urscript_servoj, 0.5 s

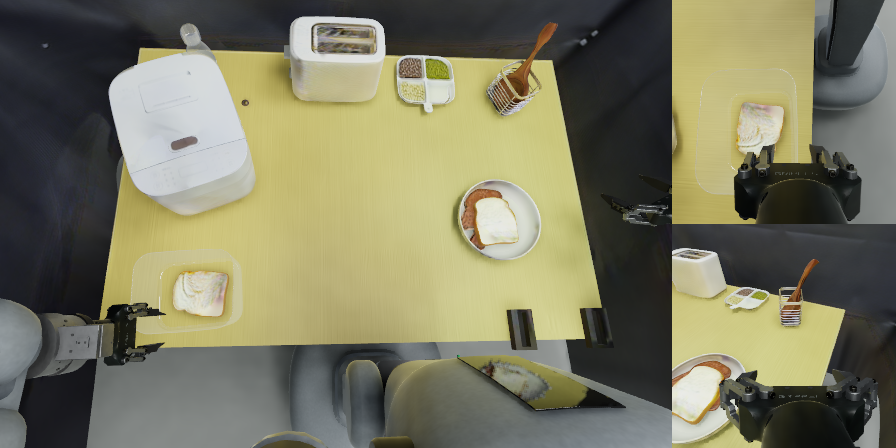R joints -98 46 67 105 23 -32 -50, 414 -457 165, 73 32 -60, 41 -91 1, 102. L joints 158 -42 -102 -118 -2 -11 74, 133 479 137, 5 -25 -97, -100 -5 -4, 49. Camera 147 197 846, 26 -6 -96, -2 -100 6
servoj([-1.7172, 0.8071, 1.1735, 1.8252, 0.4089, -0.5539, -0.8664]) # right
rq_move(0) # right
servoj([2.7516, -0.7259, -1.7758, -2.0597, -0.0387, -0.1872, 1.2975]) # left
rq_move(131) # left

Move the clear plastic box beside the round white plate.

servoj([2.7030, -0.7308, -1.6507, -2.0995, 0.0361, -0.1375, 1.2418]) # left
rq_move(159) # left
